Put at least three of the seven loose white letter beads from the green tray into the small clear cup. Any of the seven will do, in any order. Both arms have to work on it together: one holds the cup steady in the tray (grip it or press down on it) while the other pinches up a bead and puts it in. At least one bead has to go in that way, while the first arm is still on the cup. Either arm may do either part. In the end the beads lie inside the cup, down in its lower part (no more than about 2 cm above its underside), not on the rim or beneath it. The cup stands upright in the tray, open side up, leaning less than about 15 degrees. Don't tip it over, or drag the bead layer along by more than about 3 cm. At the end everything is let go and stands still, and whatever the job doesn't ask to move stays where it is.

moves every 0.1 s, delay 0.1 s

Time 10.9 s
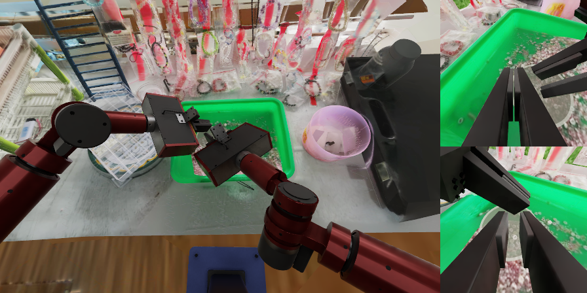C565 R491607308456560567583499556012e575556216 L490607314573560532540499409001e414561228

R504489494499500499500
R507478489498500499500
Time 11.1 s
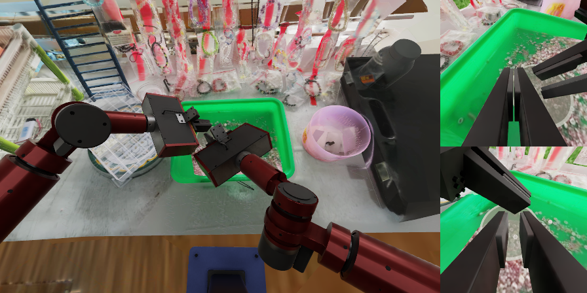C565 R491606307456560567583499556012e576556216 L490607314573560532540499409001e414561228

R515489486489502494506
R522505483482504488506
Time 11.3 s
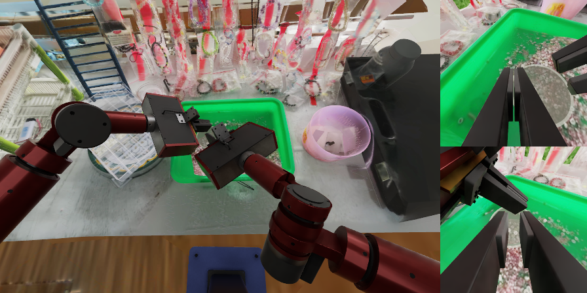C565 R494603305459565564584499555014e579556218 L490607314573560532540499409001e414561228

R520509482481504488500
R520513482480505488500
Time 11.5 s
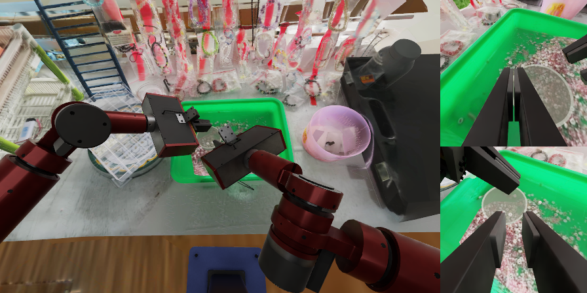C565 R500606299469580552586500551018e577552221 L490607314573560532540499409001e414561228

R515516486486503491500
R510517490493501495500
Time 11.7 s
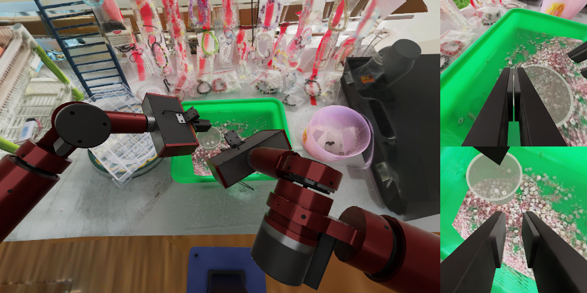C565 R503609297475586544587500549018e575550222 L490607314573560532540499409001e414561228

R507512495497501498500
R502504499
